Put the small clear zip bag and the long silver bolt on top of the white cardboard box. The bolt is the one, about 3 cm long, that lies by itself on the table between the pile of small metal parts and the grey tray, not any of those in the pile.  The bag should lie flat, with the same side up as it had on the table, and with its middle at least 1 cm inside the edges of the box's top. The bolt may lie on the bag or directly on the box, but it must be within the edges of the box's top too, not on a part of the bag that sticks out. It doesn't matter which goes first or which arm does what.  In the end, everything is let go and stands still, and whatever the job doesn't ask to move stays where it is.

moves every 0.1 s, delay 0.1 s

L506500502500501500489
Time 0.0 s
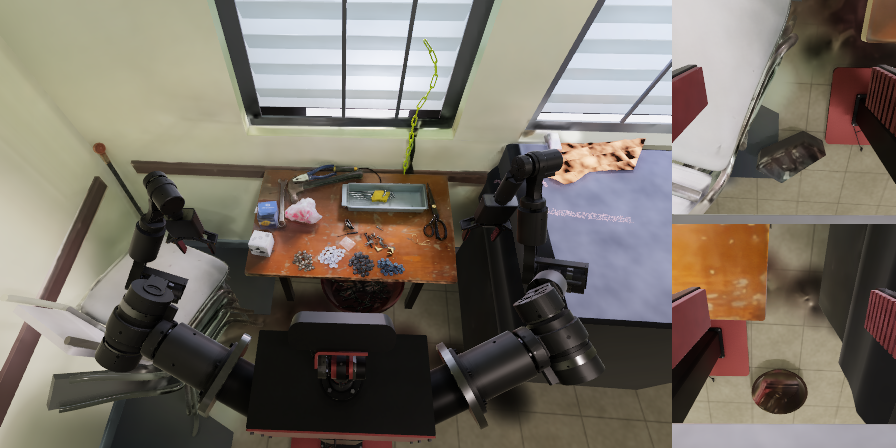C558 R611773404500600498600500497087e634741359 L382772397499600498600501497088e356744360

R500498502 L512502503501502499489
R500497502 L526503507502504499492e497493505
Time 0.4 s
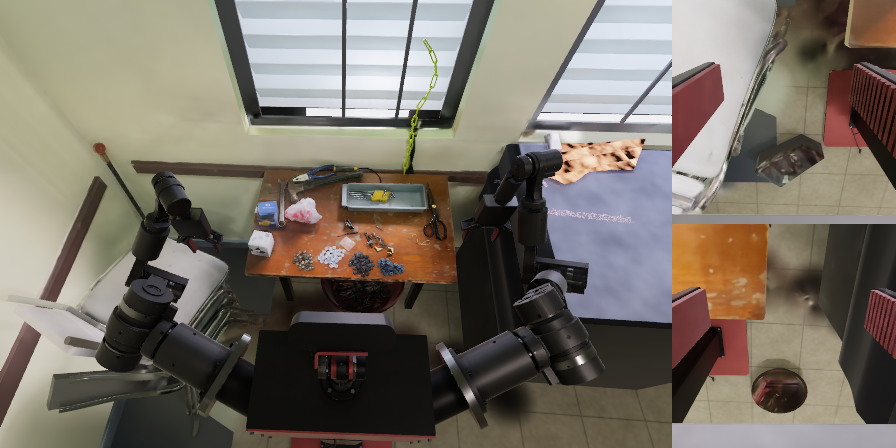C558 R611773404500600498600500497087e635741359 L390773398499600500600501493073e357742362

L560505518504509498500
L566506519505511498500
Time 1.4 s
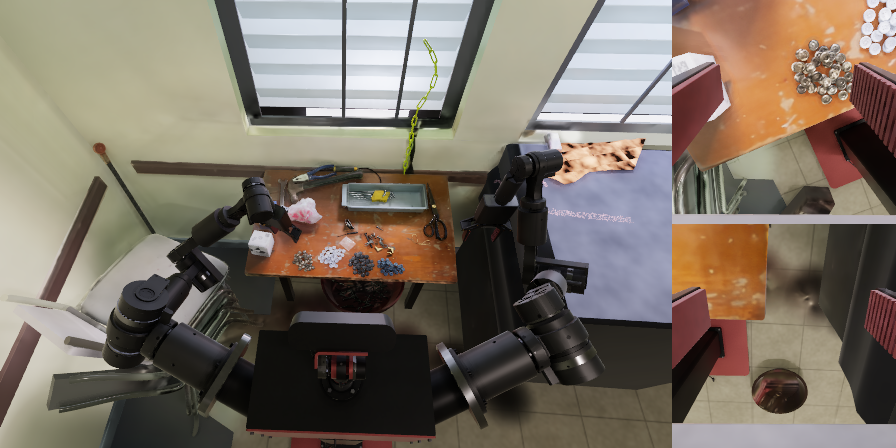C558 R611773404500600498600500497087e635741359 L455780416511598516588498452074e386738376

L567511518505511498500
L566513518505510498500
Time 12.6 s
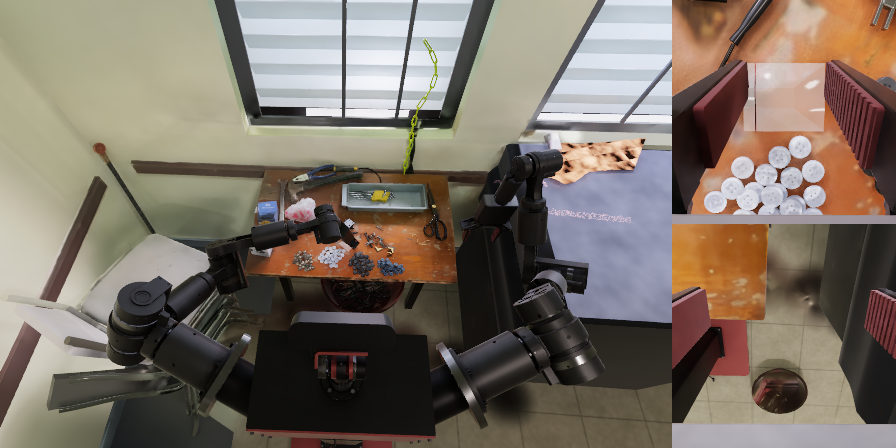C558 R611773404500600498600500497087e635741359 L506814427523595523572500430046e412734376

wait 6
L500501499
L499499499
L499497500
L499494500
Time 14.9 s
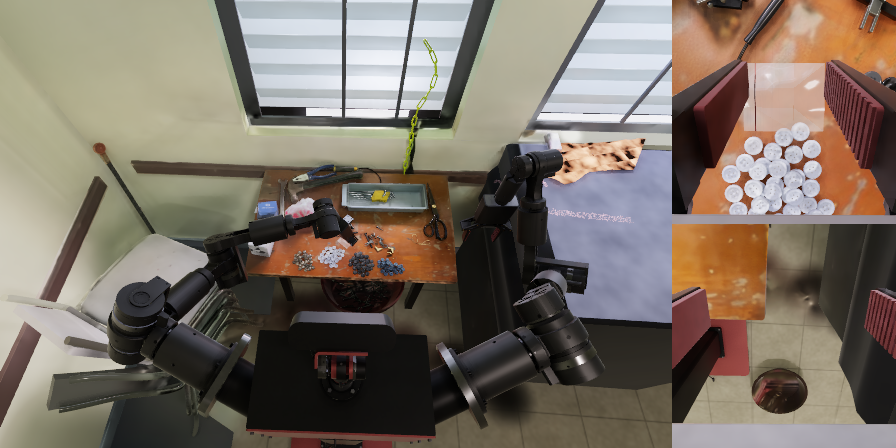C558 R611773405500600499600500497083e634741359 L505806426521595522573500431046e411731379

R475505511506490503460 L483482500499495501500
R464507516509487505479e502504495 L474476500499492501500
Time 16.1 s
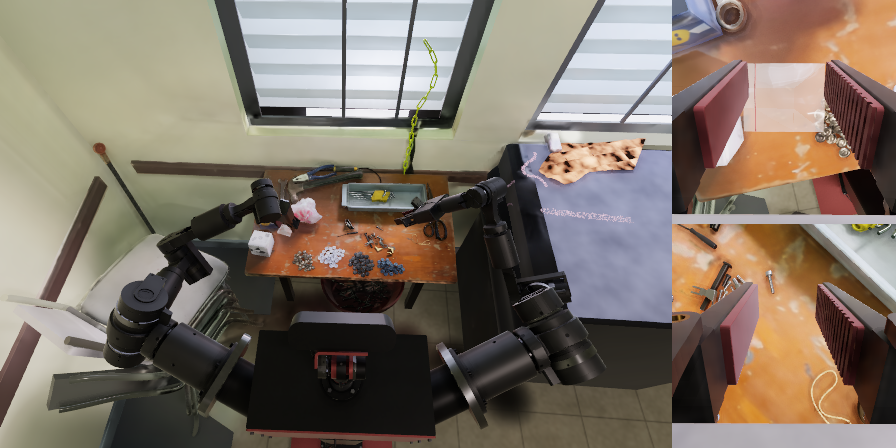C558 R549785436458583536569504572036e626753348 L447784427504597524596503472046e378731379

R460530515506490505500 L451505499499492501500
R473535510503495503500 L458510499499494501500
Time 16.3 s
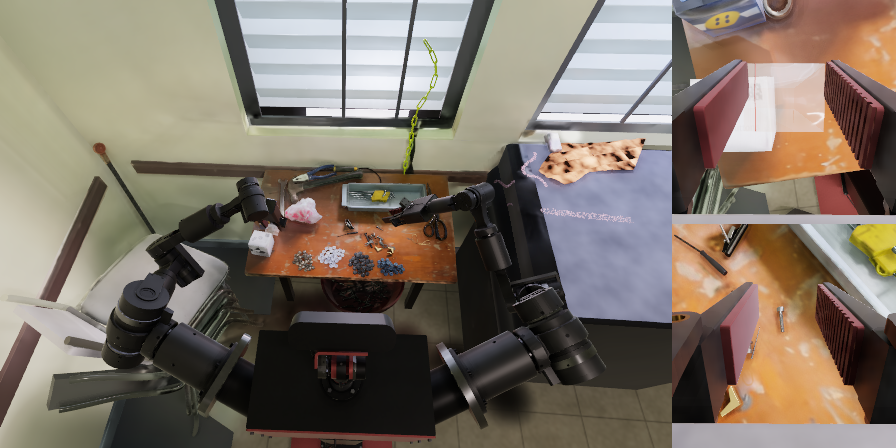C558 R540790441451579537562501578036e623755346 L436784428502597523598504478046e371732377

R485533504 L473516499499497501500
R493529501 L484520499
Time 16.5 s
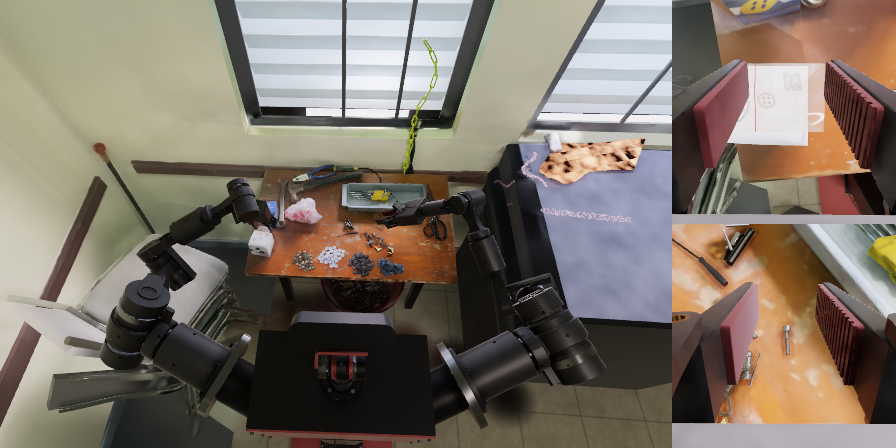C558 R535795442449577538559501580036e621756345 L430786428500597523598504482046e366733375

R498520500 L493516499
R500513499 L497511499
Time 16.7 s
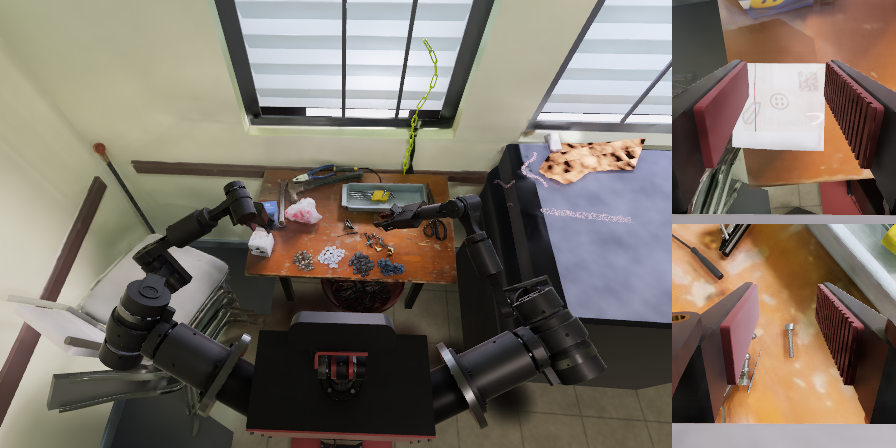C558 R534801443448577537559501580036e619757343 L426790428500597522598504482046e363734372

R500506500 L500505500
hold
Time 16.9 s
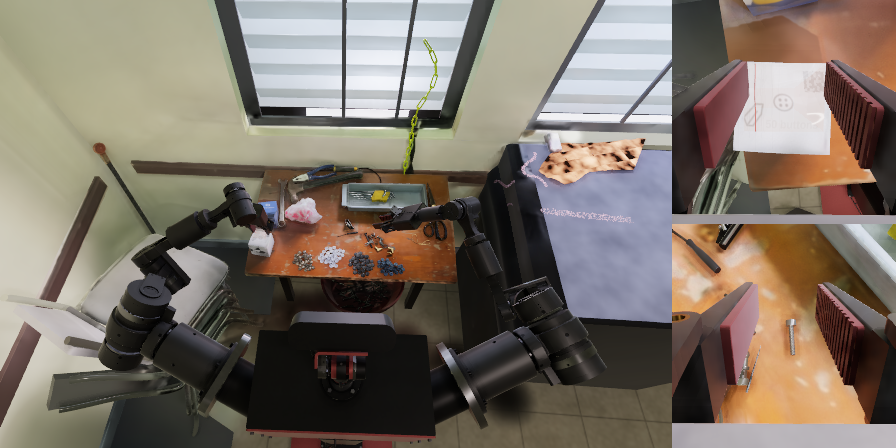C558 R534803443448577537559501580036e619758342 L426792428500597522598504483046e362735371

hold
hold
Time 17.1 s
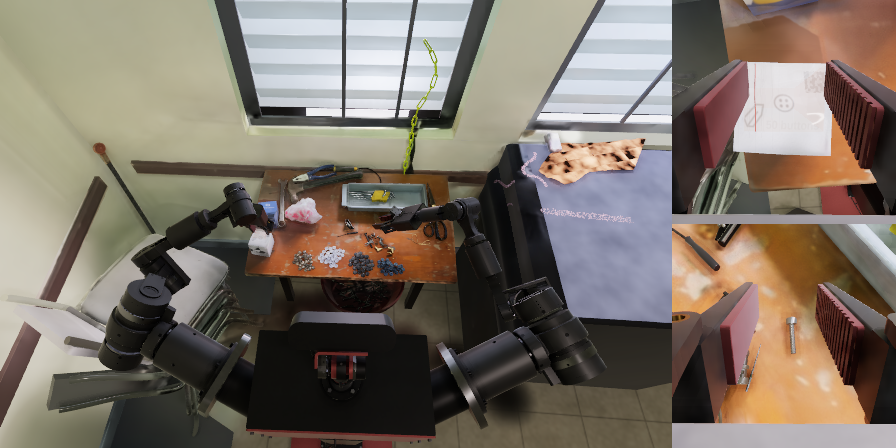C558 R534804443448577537560501580036e619758342 L426792428500597522598504483046e362735371

hold
R500503501500500500487 L499504500
R499506502500499500487 L497508499
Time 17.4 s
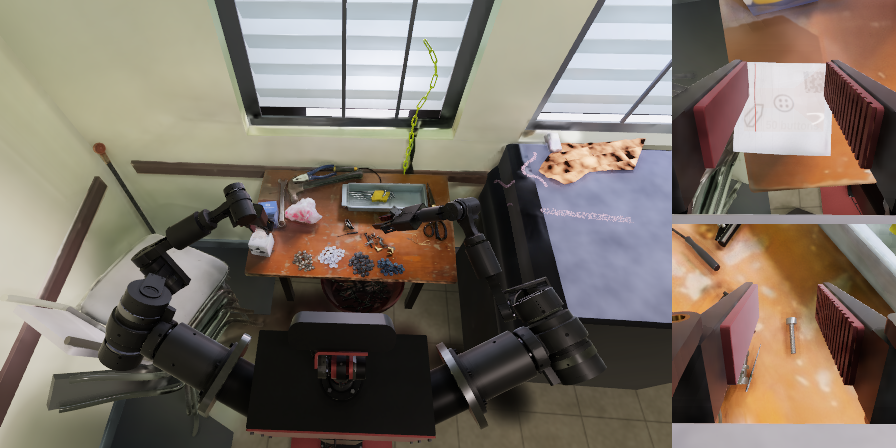C558 R534804443448577537559501580034e619758342 L426792428500597522598504483046e362735371

R498509503500499500491 L497509499
R498511503 L498508499
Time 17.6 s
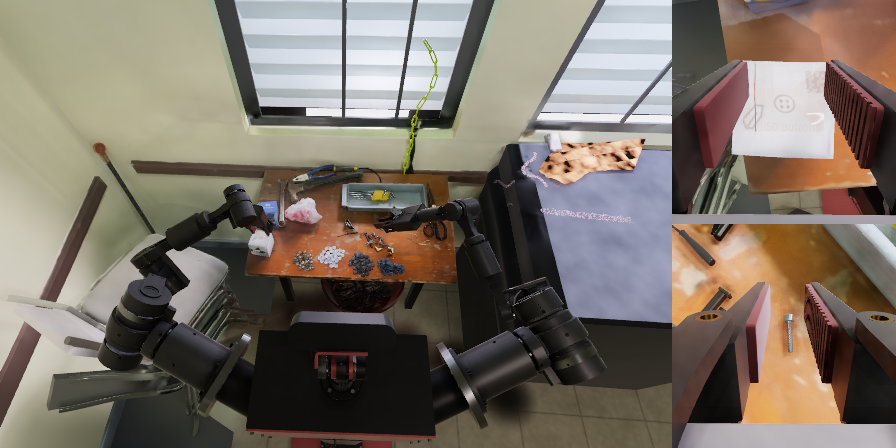C558 R534806443448577537559501581021e619758342 L425794428500597522598504483046e362735370

R499511501 L499506500
R500510500 L499504500
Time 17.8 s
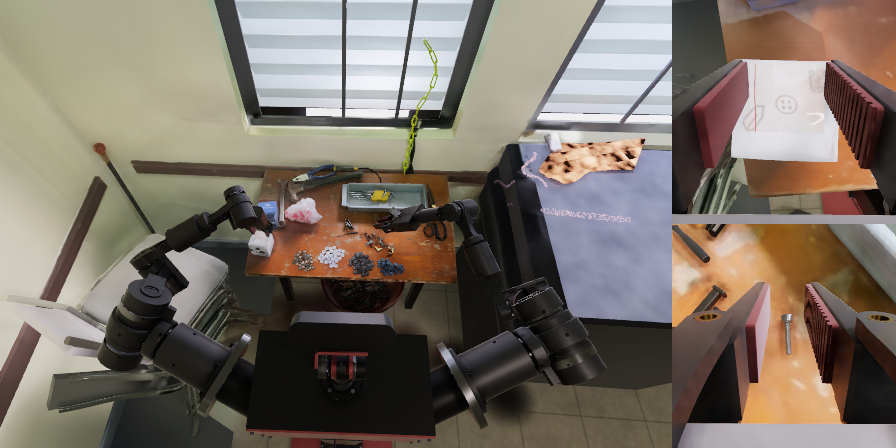C558 R533808444448577537559501581021e618758342 L425795428500597522598504483046e361736370

R500508500 L499501500500500500517
R500506500 L500500500500500500517
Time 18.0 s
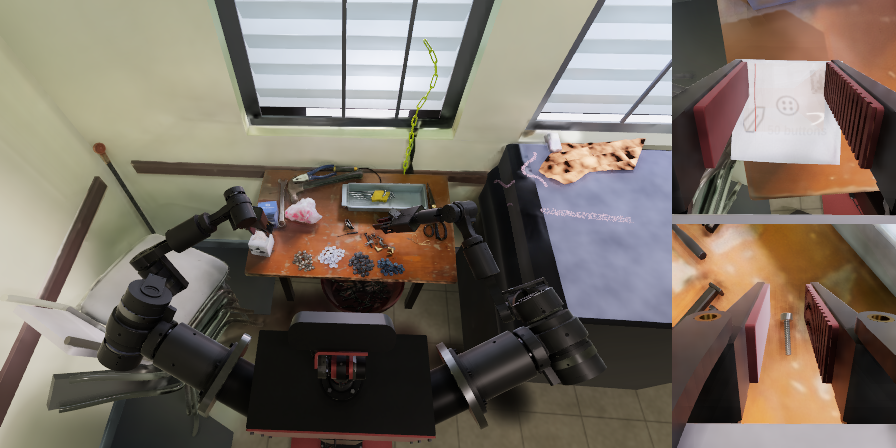C558 R533809444448577537559501581021e618758341 L425796428500597522598504483047e361736370

R500504500 L500499500500500500513
R500503500 L500498500
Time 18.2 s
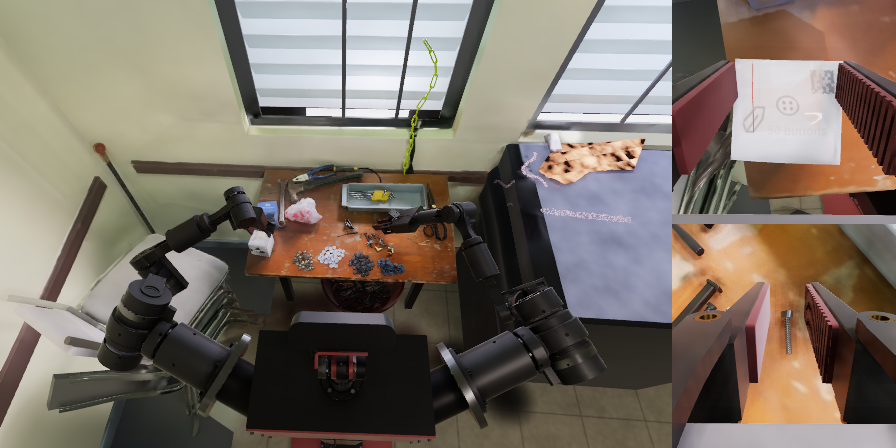C558 R533810444448577537559501581021e618758341 L425796428500597522598504483059e361736370

hold
hold
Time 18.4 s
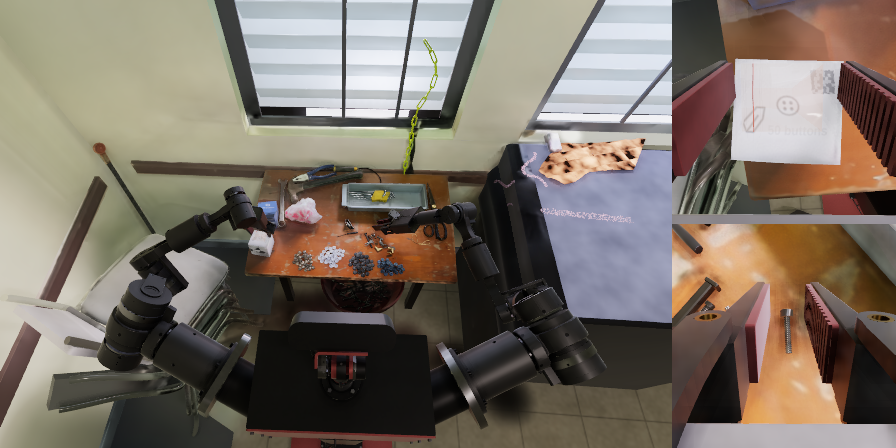C558 R533811444448577537559501581021e618759341 L425796428500597522598504483061e361736370

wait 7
R500502500500500500493 L500495499500499499500
R500505500500500500493 L499490499499499499500
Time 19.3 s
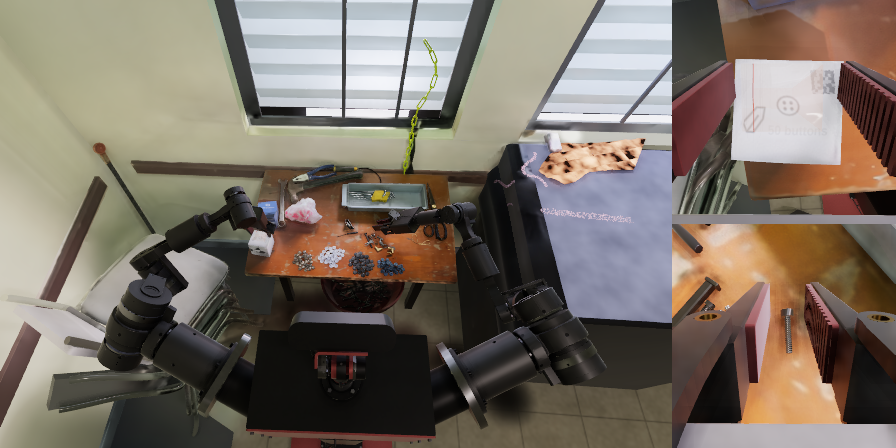C558 R533811444448577537559501581021e618759341 L425796428500597522598504483061e361736370

R500503500500500500480 L492478499498498500500
R500500500500500500485 L486469498497498500500
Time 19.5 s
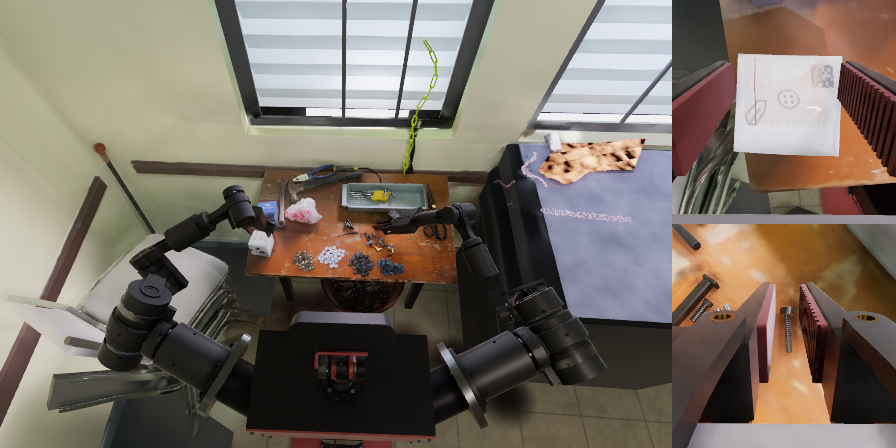C558 R533812444448577537559501581011e618759341 L424793427500598521599504483061e361735371

R500500500500500500494 L470467494496497499500
R500500500500500500494 L456468490496496498500
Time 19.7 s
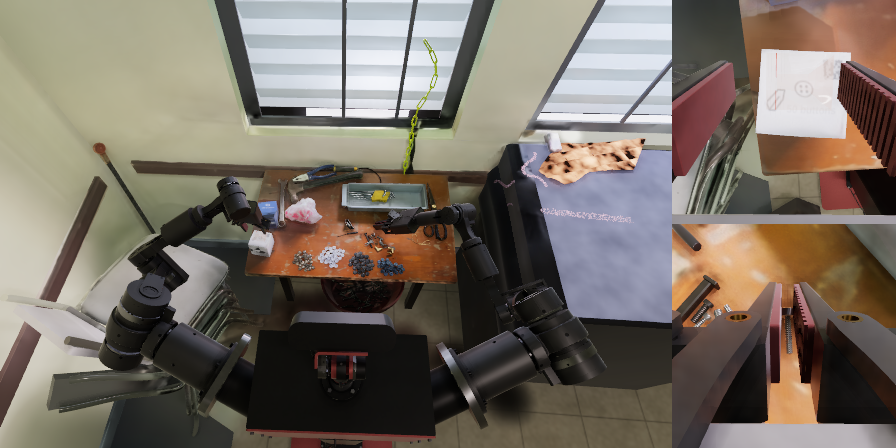C558 R533812444448577537559501581007e618759341 L420787426500598518599503485061e359732372

R500496500500500500494 L446475486496496499500
R500493500 L443483482496496499500
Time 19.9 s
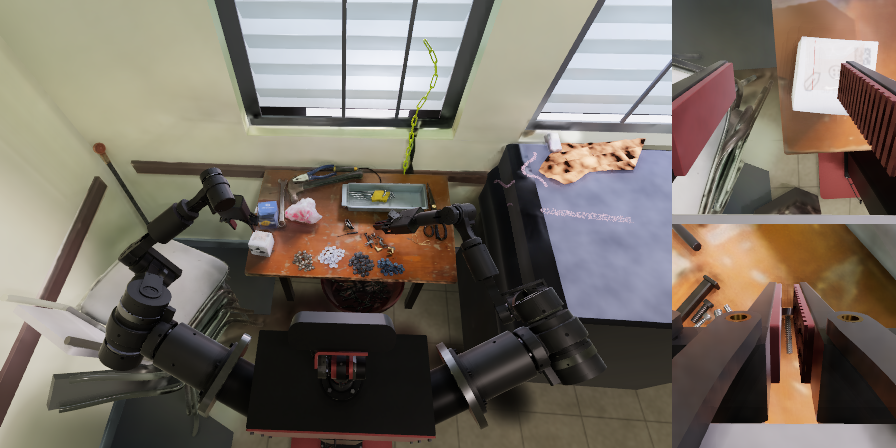C558 R533812444448577537559501581007e618759341 L411780425501599515599501487061e354730371

R500487500 L451490483496497499500
R500483500 L459494485496497500500
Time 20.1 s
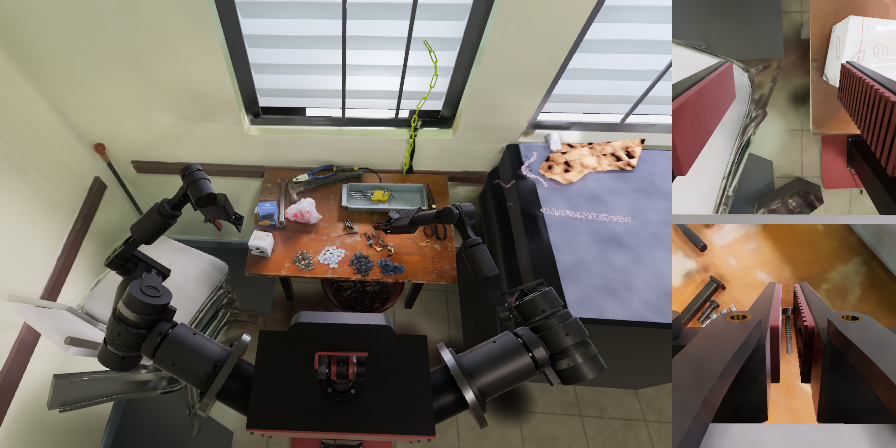C558 R533811443448577536558501581007e618759341 L400777422501599513599500490061e347728367

R500483501 L473497489497497500500e487500488
R500486501 L483498493e493502491
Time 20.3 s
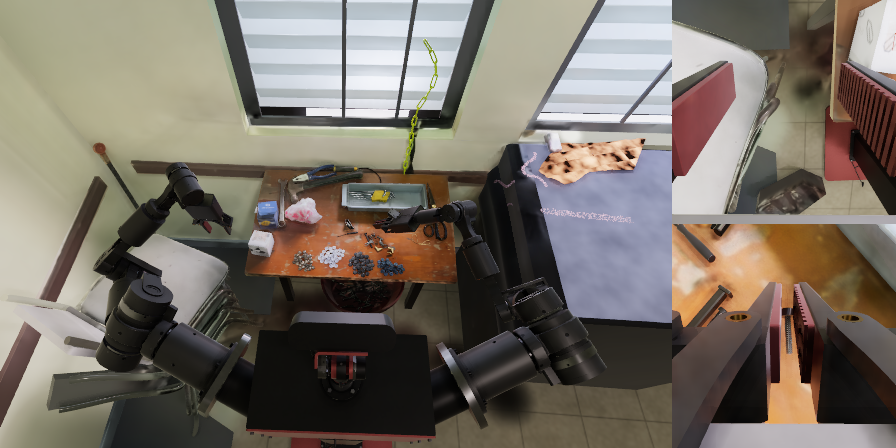C558 R533808443448577536558501581007e618758342 L392776419501600510600500491061e342727364

R500493501 L493500497
R500497501 L497500499
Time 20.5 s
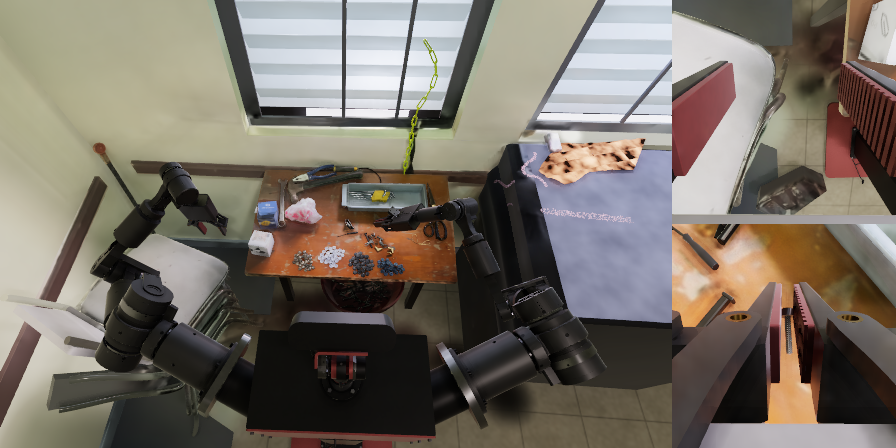C558 R533805443448577537558501581007e618758342 L390776418501600509600500492061e341727363

hold
hold
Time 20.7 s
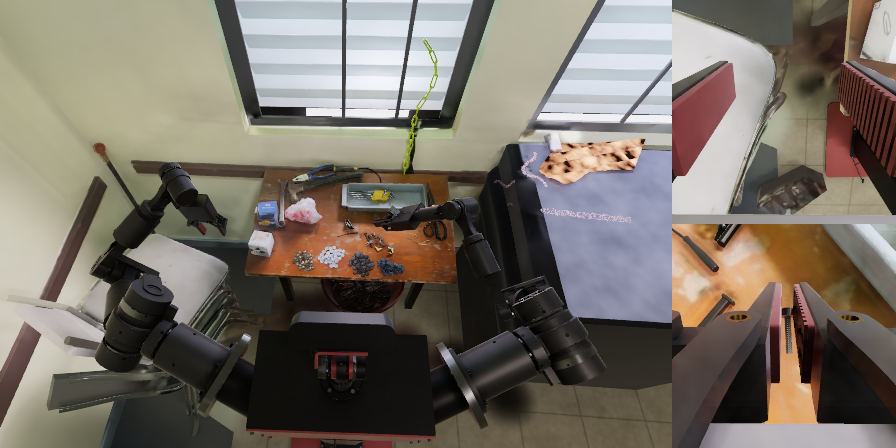C558 R533805443448577537558501581007e618758343 L389776418501600509600500492061e341727363

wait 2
R496495499
R492491498500499500494
R480483495501497500494
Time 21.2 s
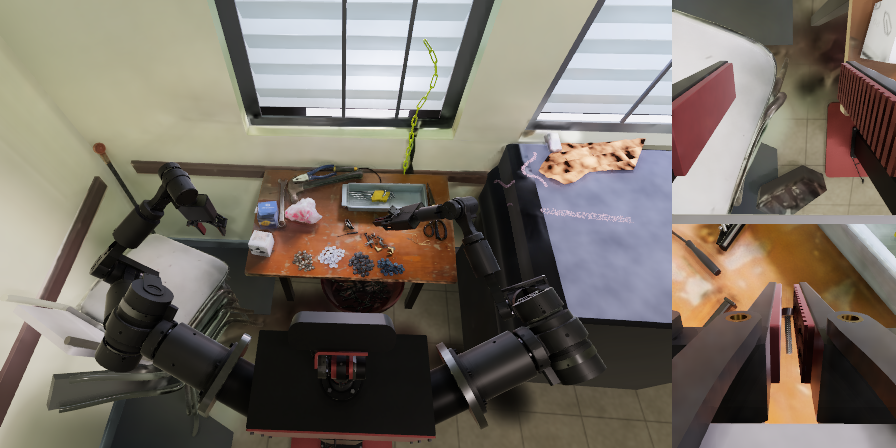C558 R532804443448577537558501581007e618757343 L389776418501600509600500492061e341727363

R469476492501496501494
R454472488500495501494
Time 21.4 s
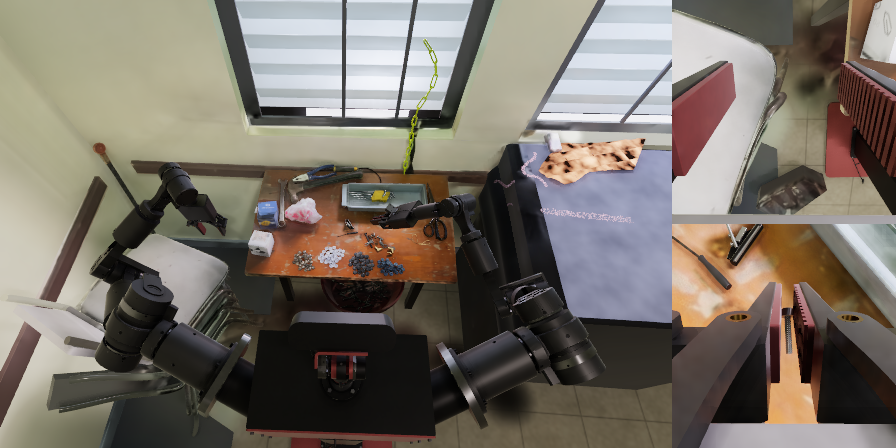C558 R528800443447577536557501582007e616756345 L389776418501600509600500492061e341727362

R444472485500495501494
R436474483501493501494
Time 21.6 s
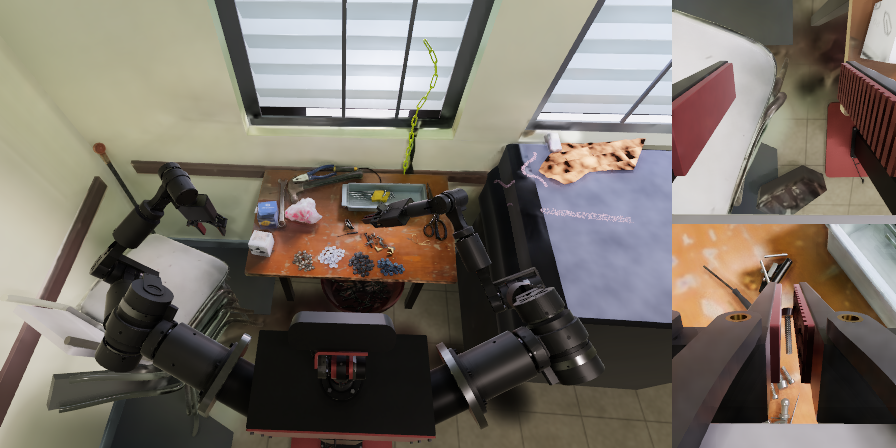C558 R518794441445577534554501584007e611755349 L389776418501600509600500492061e341727362

R434478482501493501494
R433482482501493502494
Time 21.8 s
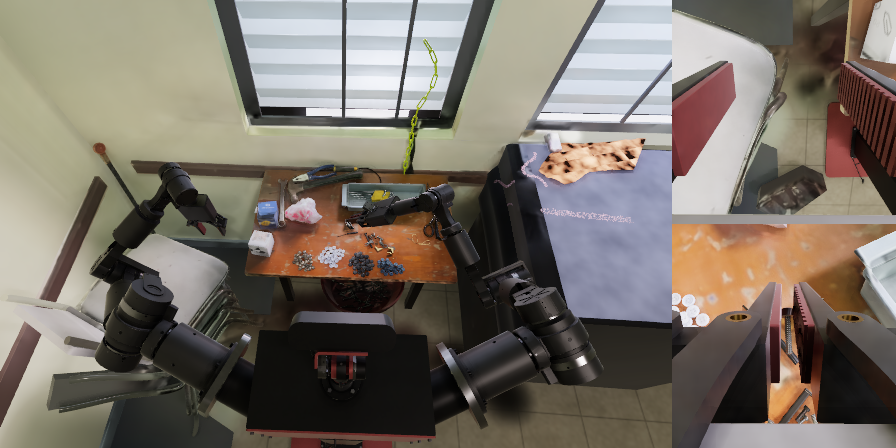C558 R505790438443576532550501586007e603753352 L389776418501600509600500492061e341727362

R433484482501492502494
R433487481501492501494
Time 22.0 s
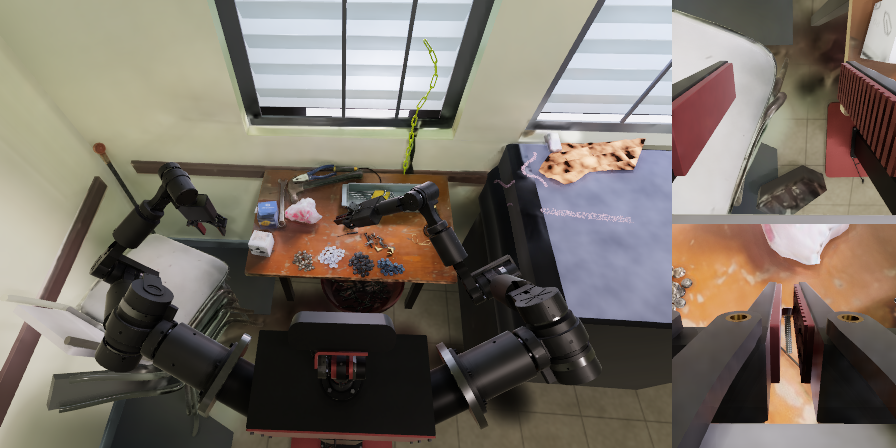C558 R492787435441575529546501589007e595751354 L389776418501600509600500492061e341727362

R432488481501492501494
R431490481500492502494
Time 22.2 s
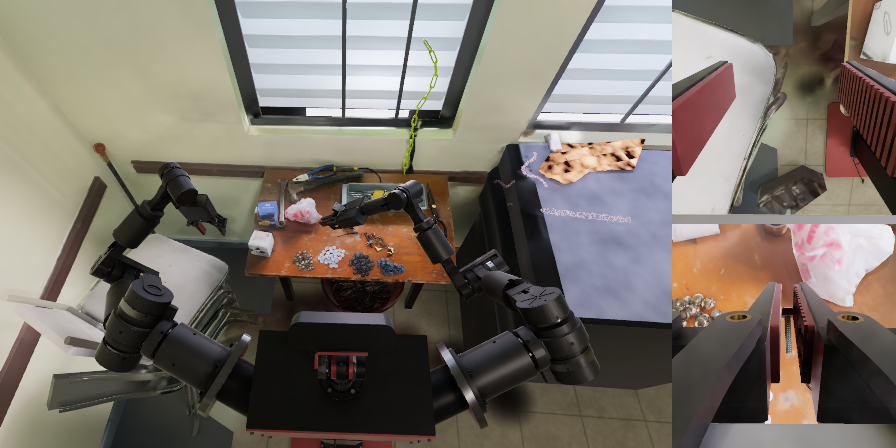C558 R478784432439575527541501591007e587748356 L389776418501600509600500492061e341727362

R431491481500493502494
R432492480500493501494
